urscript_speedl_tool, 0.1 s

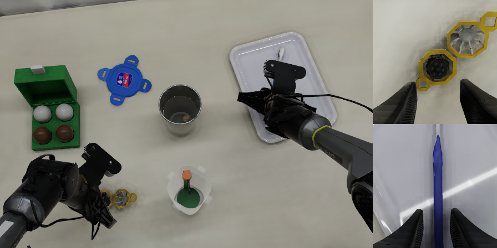R 197 875 344, 10 87 49, 97 2 -23, 25. L -192 855 114, 5 100 -2, 73 -5 -68, 42. Camera 914, 0 95 31, 100 0 0

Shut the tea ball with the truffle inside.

speedl(in_tool([0.000, 0.002, -0.009, 0.00, 0.00, 0.00]), a=5) # right
rq_move(188) # right
speedl(in_tool([-0.023, -0.007, 0.006, -0.25, -0.03, -1.18]), a=5) # left
rq_move(137) # left
